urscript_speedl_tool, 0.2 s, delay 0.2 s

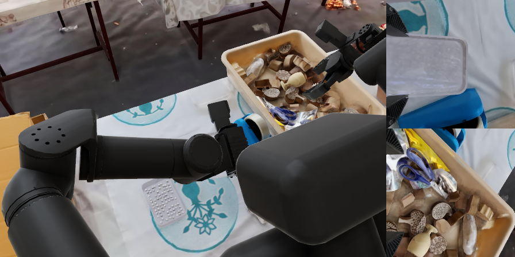R 350 728 704, -42 88 23, 46 -2 89, 108. L 83 778 451, 0 92 39, 97 -10 22, 90. Camera 880, 0 80 59, 100 0 0

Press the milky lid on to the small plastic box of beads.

speedl(in_tool([0.073, -0.103, 0.003, 0.59, 0.43, 0.23]), a=5) # right
rq_move(0) # right
speedl(in_tool([0.126, 0.086, -0.006, -0.91, 0.36, 0.10]), a=5) # left
rq_move(70) # left
